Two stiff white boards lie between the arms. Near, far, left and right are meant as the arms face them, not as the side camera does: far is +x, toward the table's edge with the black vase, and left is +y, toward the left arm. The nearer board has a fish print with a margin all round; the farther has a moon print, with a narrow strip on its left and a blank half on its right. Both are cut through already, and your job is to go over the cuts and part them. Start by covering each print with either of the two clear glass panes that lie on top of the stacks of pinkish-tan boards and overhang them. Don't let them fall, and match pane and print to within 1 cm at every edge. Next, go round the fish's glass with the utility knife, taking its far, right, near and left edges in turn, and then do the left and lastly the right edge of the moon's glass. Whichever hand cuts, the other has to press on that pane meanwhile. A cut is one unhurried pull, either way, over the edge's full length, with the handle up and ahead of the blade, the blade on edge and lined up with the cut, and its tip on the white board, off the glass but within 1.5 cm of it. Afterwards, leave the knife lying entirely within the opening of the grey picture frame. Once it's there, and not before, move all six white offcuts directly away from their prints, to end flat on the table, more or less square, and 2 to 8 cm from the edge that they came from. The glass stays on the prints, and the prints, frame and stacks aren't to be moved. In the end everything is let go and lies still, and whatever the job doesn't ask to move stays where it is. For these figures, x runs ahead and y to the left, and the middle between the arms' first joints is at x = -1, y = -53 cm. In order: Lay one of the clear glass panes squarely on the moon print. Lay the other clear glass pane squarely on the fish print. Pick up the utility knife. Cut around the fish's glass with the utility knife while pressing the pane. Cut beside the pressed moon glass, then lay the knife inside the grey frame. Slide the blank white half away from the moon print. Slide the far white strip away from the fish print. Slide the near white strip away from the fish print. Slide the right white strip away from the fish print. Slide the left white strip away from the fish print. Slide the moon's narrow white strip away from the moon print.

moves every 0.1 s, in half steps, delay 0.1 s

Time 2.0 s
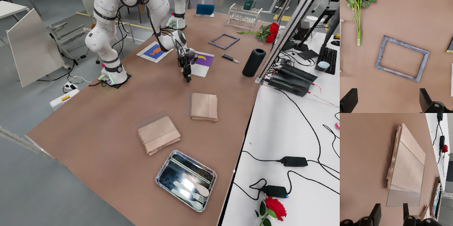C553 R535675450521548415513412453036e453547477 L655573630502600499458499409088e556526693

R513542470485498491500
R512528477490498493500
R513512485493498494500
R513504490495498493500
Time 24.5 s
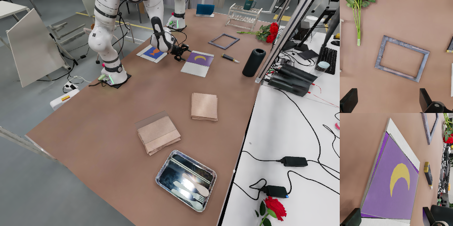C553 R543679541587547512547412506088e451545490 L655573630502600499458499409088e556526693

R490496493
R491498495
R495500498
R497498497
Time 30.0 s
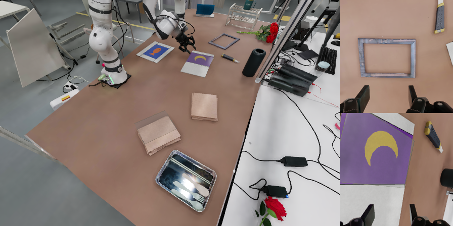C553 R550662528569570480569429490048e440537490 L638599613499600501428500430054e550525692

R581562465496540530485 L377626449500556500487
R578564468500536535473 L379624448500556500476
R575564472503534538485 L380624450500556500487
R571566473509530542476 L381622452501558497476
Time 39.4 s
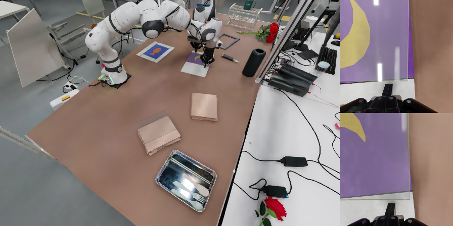C553 R576689514496600494589501454000e474580477 L564689574504600505412501547000e559544659

R516508511 L493504494
R515508509 L494504496
R514510507 L496504500
R514510507 L498502501
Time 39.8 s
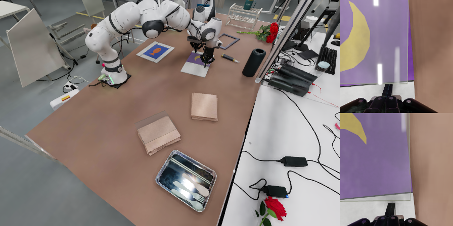C553 R576689515496600494589501454000e474580477 L563689573504600505412501547000e559545658

R516508506
R517506504
R517506504
R513506501
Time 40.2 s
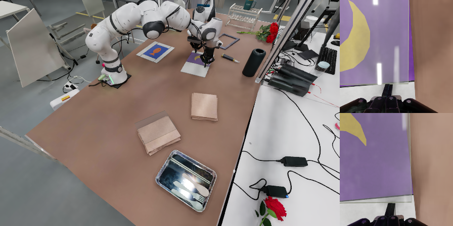C553 R576689516495600493589501454000e474581478 L563690573503600506411500546000e559545658

R509506500
R504506500
R502506499
R502506499
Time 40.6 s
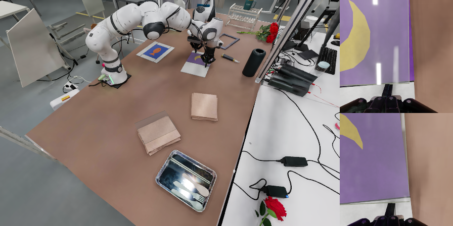C553 R578689516496600494588501453000e475583479 L563690573503600506411500546000e560545658

R502506499
R502506499
R502506499
R503506501
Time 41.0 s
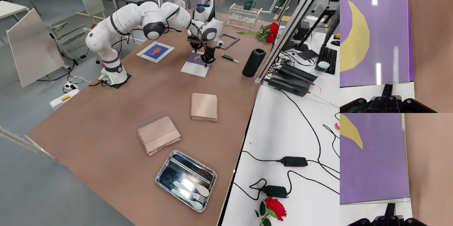C553 R578689516496600494588501453000e475583479 L563690573503600506411500547000e560545658

R503506503 L498502501
R502506505
R503506507
R503506507 L497502499
R504506509
R502506510
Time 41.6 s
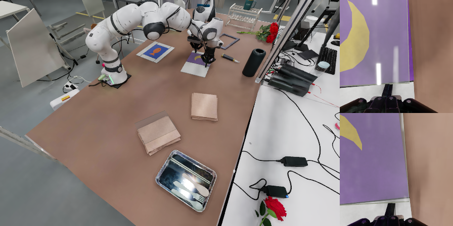C553 R578689516496600494588501453000e475583479 L563690573503600506412500547000e560545658

R501506508
R500506509
R499506507
R499504507
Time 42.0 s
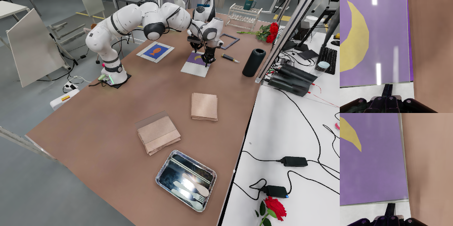C553 R578689516496600494588501453000e475584479 L563690573503600506412500547000e560545658

R499504507
R499504507
R499504507
R499504507
R499504507
R499504507
R499504507
R500504509
R500504509
R500502509
R500502509
R499488507
R497476503
R491456495498500501500 L500500500
R488436488496502502500 L500498500
R461420445483514501514 L500486500
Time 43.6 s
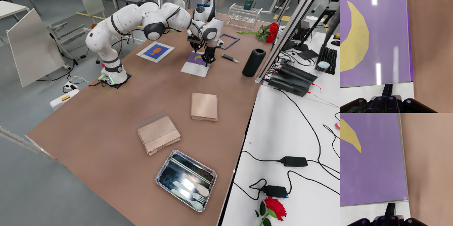C553 R579689517496600494588501453000e475583479 L563690573503600506412500547000e559545658

R435406402470528500505 L500474500
R403406359455542498512 L500460500499498498500
R376412327446548497500 L507448501
R355426308443552494512 L539440494496484495514
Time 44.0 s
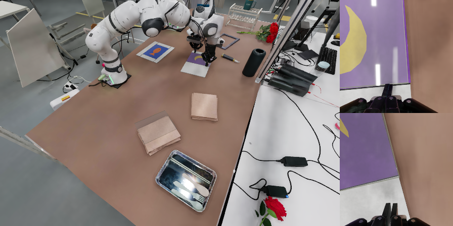C553 R576682507495598483580493441009e472577478 L561689572502600506412499547000e559545658

R346436301442554493507e408344490 L569430487493472494508
R340444299441554489512e408356499 L606432478488456492520
R341446301441554484506 L628438473485444491508
R344446308443552479512 L639446468483438490523
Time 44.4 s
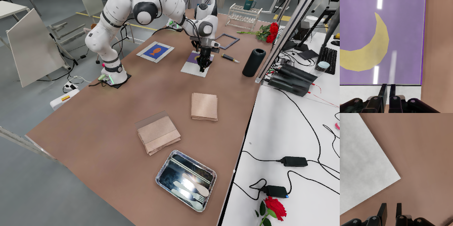C553 R561677481490590459561472426021e465562475 L568684568501600502406500534014e560544660

R346446316447552478507 L638452461481436491512
R345448319448550475511 L636454456479436492523
R343448320449550472500 L632456453477436493512
R342452323450548470505 L633460449477438493523
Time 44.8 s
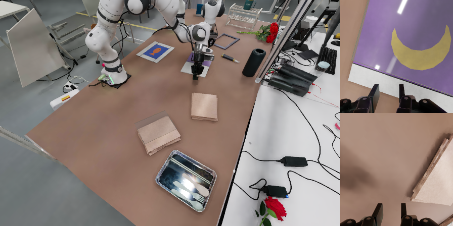C553 R545675454486577438536446424032e459553475 L586679563505600494400505503038e563545661

R339452326451546469500 L632462447475438493512
R337454331453544468500 L634462446475440493519
R336456334455544467500 L634460446474440492509
R341466345458540468500 L634458446474442490510
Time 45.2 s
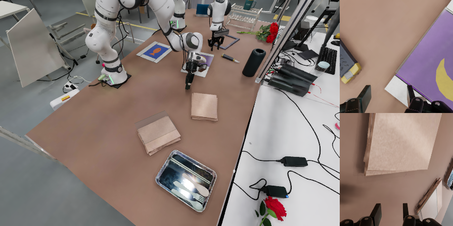C553 R528673429481562424509424436035e455549473 L604675556511598485404506471059e565547660

R345474356460536469500 L633456444474442490500
R364496385467524479500 L633452444474444490500
R382516410474516490500 L635450443471446489500
R404532435481508497500 L624458448473452488500
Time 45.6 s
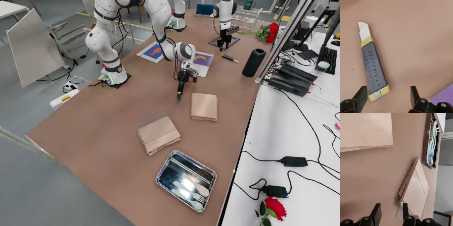C553 R512674408476548416490412453035e454548470 L622672550519596478417504445065e568552657

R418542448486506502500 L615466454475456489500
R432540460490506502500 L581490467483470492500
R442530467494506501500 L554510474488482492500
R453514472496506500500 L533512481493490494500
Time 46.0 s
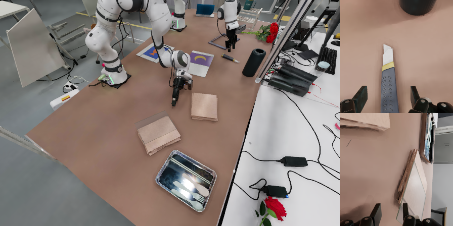C553 R505682402475542413490409459035e457552469 L635671545527593474429500429065e569557653

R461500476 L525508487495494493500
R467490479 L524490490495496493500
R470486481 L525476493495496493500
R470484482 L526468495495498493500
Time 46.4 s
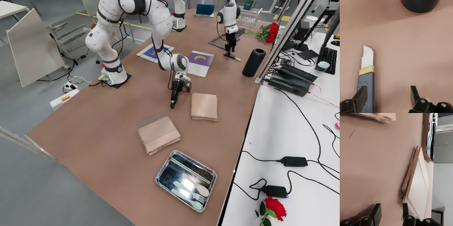C553 R503685401475541412490409461035e459554468 L636677543527592473431499428065e570561651

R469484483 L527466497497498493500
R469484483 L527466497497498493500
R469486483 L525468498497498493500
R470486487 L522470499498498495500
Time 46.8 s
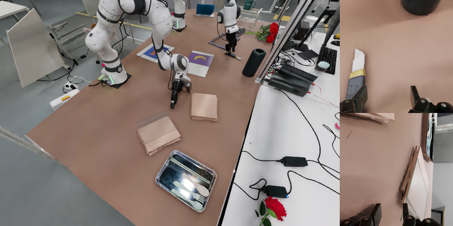C553 R503684400475540412490408461035e459554468 L637676543528592472431499428065e570561651

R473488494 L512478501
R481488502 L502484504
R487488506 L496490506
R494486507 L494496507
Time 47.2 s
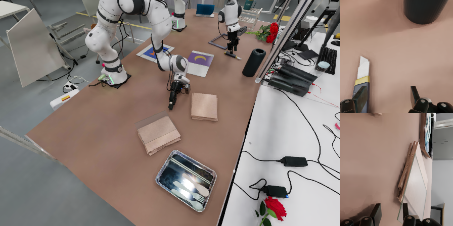C553 R500684398473540412489408462035e458554467 L640673542530591471431500427065e570561651

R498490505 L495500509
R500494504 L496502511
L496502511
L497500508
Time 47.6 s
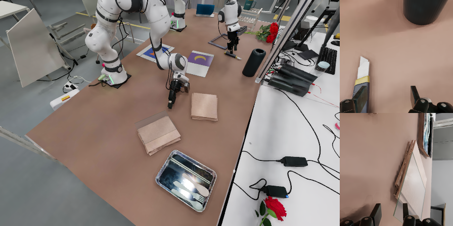C553 R499682398473541413488409461035e457552468 L639673542530591471431500427065e570560651

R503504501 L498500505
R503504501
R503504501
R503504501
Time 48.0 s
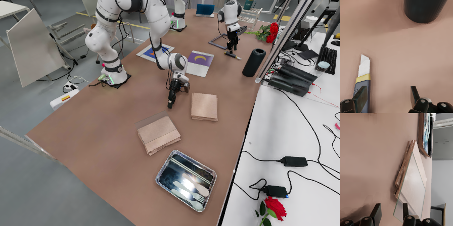C553 R499682398473541413488409461035e457552468 L639673543530591472431500427065e569559651

R502504499
R502504499
R501504497
R501504497
R501504497
R501504497
R498506496
R495508493
R486510489
R479512483
R473510473
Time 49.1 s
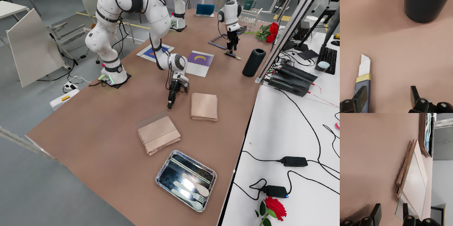C553 R498683398473541413489409461035e457552467 L639673543530591472431500427065e569559651

R469508468
R469506463
R469504463
R472500466
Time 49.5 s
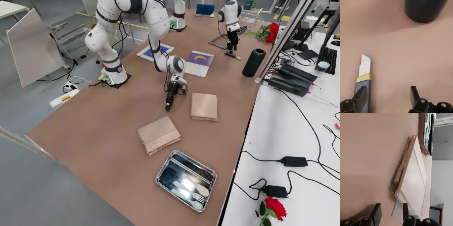C553 R495684394473540412490408461035e457552466 L639673543530591472432500427065e570559651

R471498469
R477496477
R481494482
R487494490
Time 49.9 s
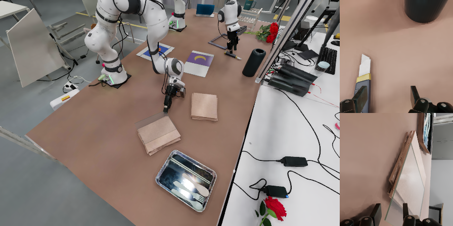C553 R492685390473539412490408462035e456552464 L639673543530591472432500427065e570559651

R489494496
R490494498
R491494500
R491494500
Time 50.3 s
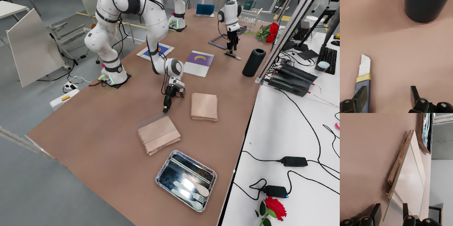C553 R491685389473540412490408462035e456552464 L639673543530591472431500427065e570559651

R493494499
R496494500
R500492500
R503494501
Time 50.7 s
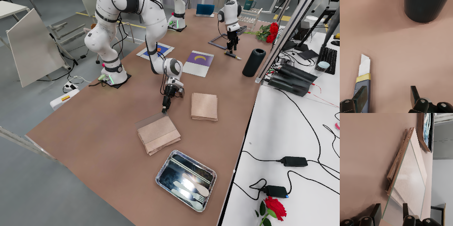C553 R490685389473541413488409461035e455551464 L639673543530591472431500427065e570559651

R504496500
hold
hold
hold
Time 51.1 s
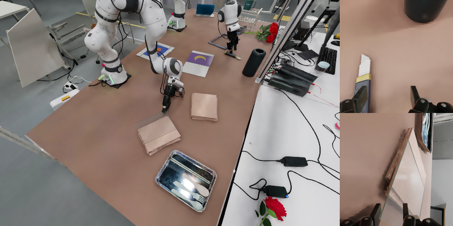C553 R490684389473541413488409461035e455551464 L639673543530591472431500427065e570559651

hold
R503500501500498500465
R503500501500498500465
R501500502500500500465
R500500500500500500481
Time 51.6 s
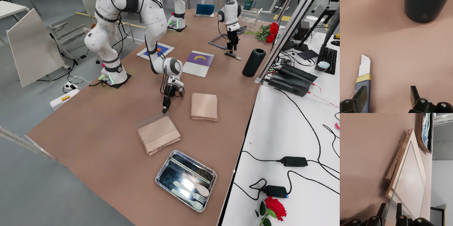C553 R490684389474541413488409461015e455551464 L639673543530591472431500427065e570559651

R498502501500500500488
R498502501500500500488
R498502501500500500488
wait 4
R500494500
R500486500
R498464496
R498442495498500501490
R496418491497500503490
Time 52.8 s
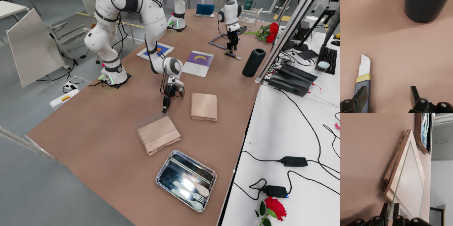C553 R490683389474540412488409461011e454549464 L639673543530591472431500427065e570560651

R495402489495500504490
R493388490496502506490
R492382492496502506492
R495388518500510504494
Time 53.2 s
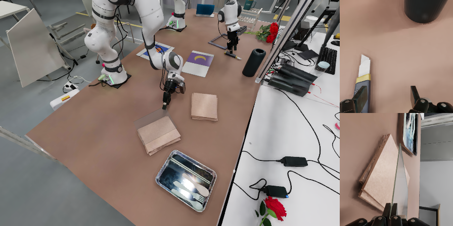C553 R491669386474536411488407465004e447543466 L639673543530591472431500427065e570560651

R496396545503518503500
R504406594509536500500
R515416635513546499500
R531426670516556497496
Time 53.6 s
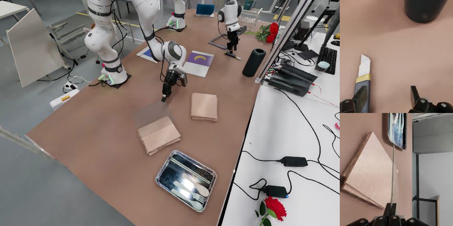C553 R490656393466538414483408465003e440537469 L639673543530591472431500427065e570560651

R541436685518562496496
R542448691518566496496
R542460691520570496496
R538474693517574495496
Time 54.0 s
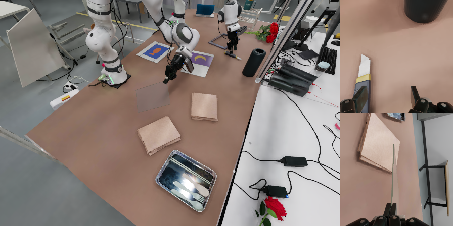C553 R493645420445547431467412467003e440536475 L639673543530591472431500427065e570560651

R537484695515578495496
R533494700512580497496
R531496705511582500496
R525500707509584500496
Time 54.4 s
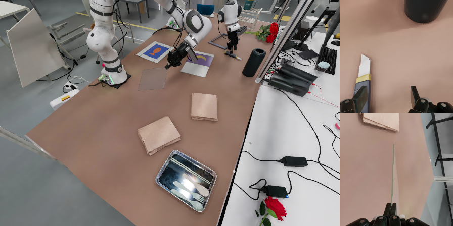C553 R494640448427554459450416478003e445540478 L639673543530591472431500427065e570560651

R521498707510584502496
R513500704510584502496
R506500698509582505496
R495504694510582509496
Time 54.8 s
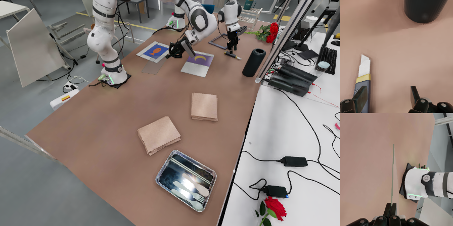C553 R494640478418557494443418500003e449543478 L639673543530591472431500427065e570560651

R487508689511582510496
R473518682511584510496
R459522677512584512496
R445522670514586511496
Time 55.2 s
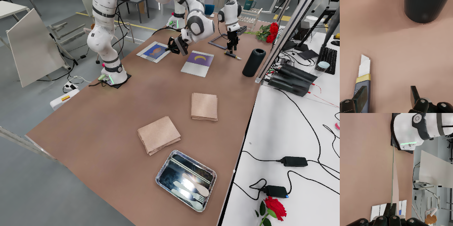C553 R492643505420553529451415521003e448542479 L639673543530591472431500427065e570560651

R437518665516588512496
R429522658518588512496
R424524651520588511496
R419530644522586510496
